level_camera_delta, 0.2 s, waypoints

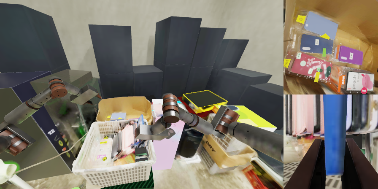R 14 487 359, -32 88 35, 95 29 15, 9. L -352 394 622, 27 75 60, 83 -50 25, 72. Base. Camera 1416, 0 49 87, 100 0 0

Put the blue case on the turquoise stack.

R505489500500500500493 L500500500 B500500500
